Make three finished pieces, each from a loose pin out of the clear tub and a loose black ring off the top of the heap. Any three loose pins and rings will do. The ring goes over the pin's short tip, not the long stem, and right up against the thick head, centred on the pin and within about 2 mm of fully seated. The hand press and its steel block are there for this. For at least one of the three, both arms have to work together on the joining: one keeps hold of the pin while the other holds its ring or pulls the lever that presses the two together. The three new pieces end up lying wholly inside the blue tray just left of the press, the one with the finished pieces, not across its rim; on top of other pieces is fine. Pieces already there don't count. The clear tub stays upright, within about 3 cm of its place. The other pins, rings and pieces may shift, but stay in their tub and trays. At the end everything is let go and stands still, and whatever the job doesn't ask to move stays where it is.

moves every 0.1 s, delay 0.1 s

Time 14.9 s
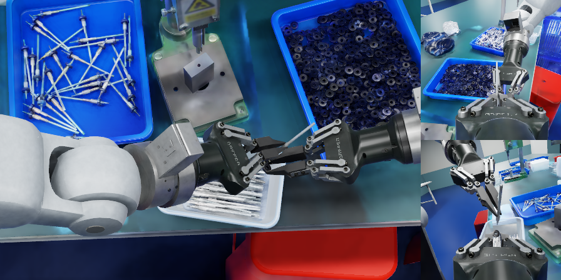C572 R521721316406533488496525597013e622625280 L528708320575557533539500408006e398609297

R495496502
R497497503
R498498502
R499498502
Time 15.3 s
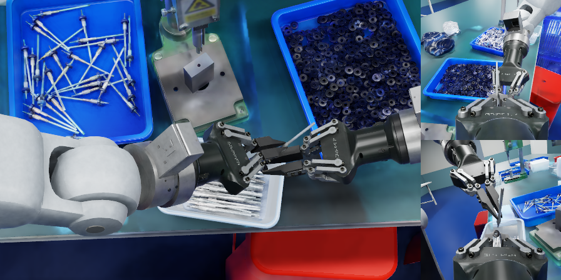C572 R520720316406533488496525597013e622625280 L528708320575557533539501408006e398609297

R499498502
R499499502
R499499502
R499499502
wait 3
L499503499
L499505497
L499507495
L500508495
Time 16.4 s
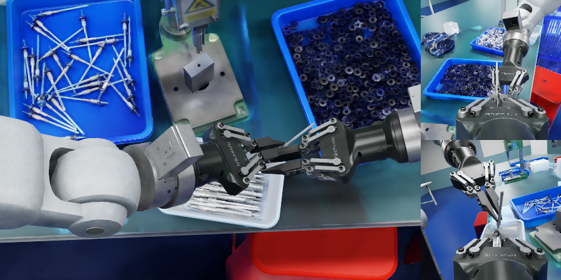C572 R519720317406533488496525597013e622625280 L528709320575557533539501408006e398610297

L499507496
L497506498
L496505499
L496505499
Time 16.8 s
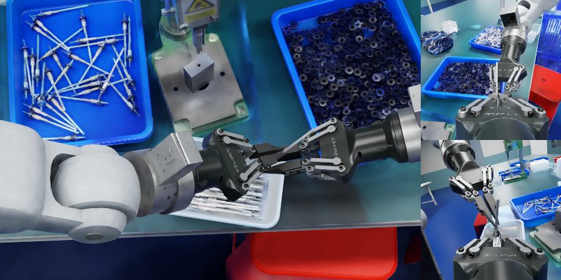C572 R519720317406533488496525597013e622625280 L528711319575557533539501408006e398611297

L495506499
L495507498
L495507498
L497504499
